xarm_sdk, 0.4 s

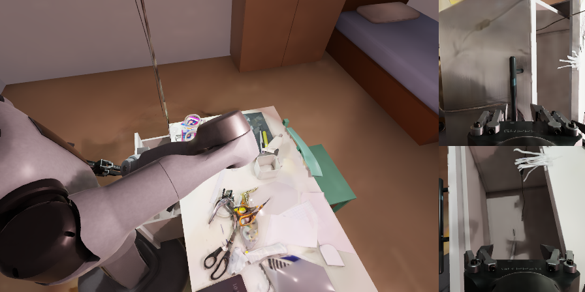R 261 41 407, 25 28 -93, 75 -66 0, 73. L 173 208 389, 63 -43 -65, 52 -39 76, 37. Camera 116 -453 1260, 44 40 -81, 67 -74 0
right.set_servo_cartesian([261.1, 41.0, 406.8, 179.8, -21.7, 48.6])
right.set_gripper_position(609)
left.set_servo_cartesian([172.5, 208.2, 388.7, 130.5, -1.1, 54.9])
left.set_gripper_position(307)

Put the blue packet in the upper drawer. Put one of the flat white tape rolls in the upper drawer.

right.set_servo_cartesian([281.9, 32.4, 460.9, 179.9, -21.7, 47.2])
left.set_servo_cartesian([194.2, 208.4, 418.4, 134.4, -5.3, 48.9])
left.set_gripper_position(314)
